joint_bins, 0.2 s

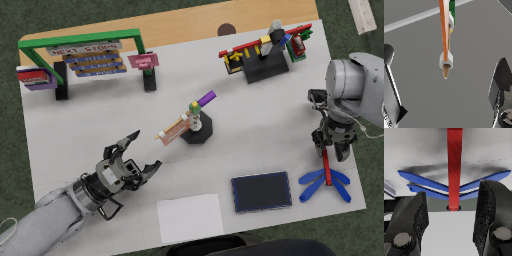R joints 1 -47 -40 -71 37 27 68, 300 -317 55, -49 9 -87, -17 -98 0, 35. L joints 41 -46 12 -73 -135 7 -71, 367 98 193, 41 -87 27, 90 43 2, 66. Camera 225 27 1186, 17 -3 -99, -17 -98 0

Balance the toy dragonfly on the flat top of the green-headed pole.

124 127 128 129 128 128 124 72 128 128 128 128 128 128 128 140
